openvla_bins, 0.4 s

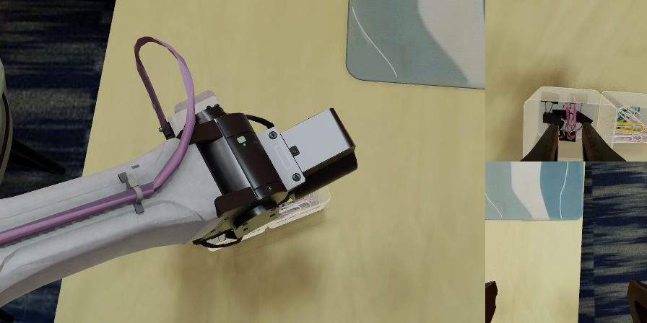R 359 -58 519, 4 -23 97, 100 6 -2, 90. L -22 31 732, -10 3 100, 90 -43 10, 17. Camera 789, 0 -27 -96

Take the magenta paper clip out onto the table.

128 128 128 128 128 128 255 128 133 147 130 130 130 45
